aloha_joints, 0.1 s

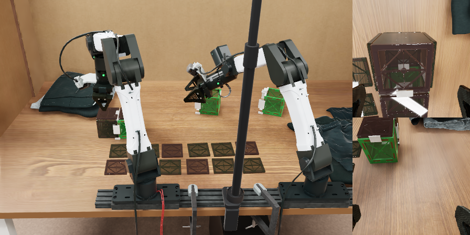R joints 29 126 94 -16 -46 -38, 422 113 134, 7 85 -52, 100 -8 0, 91. L joints 23 112 97 -69 -1 -66, 366 410 140, 10 5 -99, 99 -1 10, 91. Camera -862 171 862, 84 -1 -54, -1 -100 0
[0.393, 1.959, 1.697, -1.196, -0.011, -1.153, 0.99, 0.508, 2.205, 1.639, -0.271, -0.806, -0.666, 1.00]

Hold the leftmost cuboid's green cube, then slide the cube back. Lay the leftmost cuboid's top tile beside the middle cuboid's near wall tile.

[0.393, 1.961, 1.698, -1.196, -0.012, -1.154, 1.00, 0.580, 2.204, 1.665, -0.240, -0.734, -0.596, 1.00]
